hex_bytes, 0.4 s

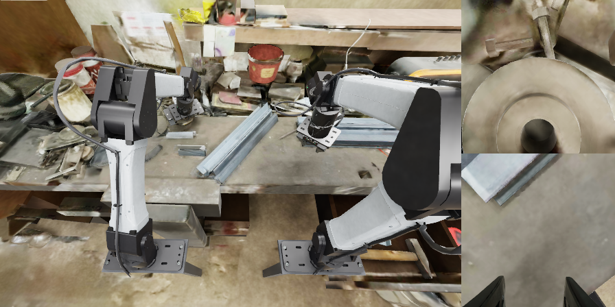R 265 473 369, 18 97 13, 73 -5 -68, 42. L -202 547 583, -27 88 40, 84 1 54, 97. Camera 561, 0 81 58, 100 0 0

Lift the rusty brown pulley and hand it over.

7C94138BF79E80091591E7FB7FE7FF7FA7FB8084ED
